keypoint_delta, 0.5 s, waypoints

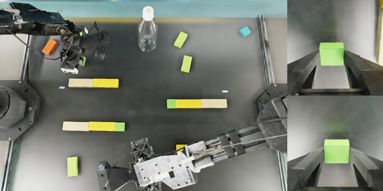R 4 674 -33, 2 100 1, -26 -1 96, 28. L -224 672 318, -1 100 -1, -15 -1 -99, 29. Camera 704, -1 96 27, 100 1 0

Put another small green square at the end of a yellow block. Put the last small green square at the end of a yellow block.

R548474533487500506506500489 L606476445507502514498500493
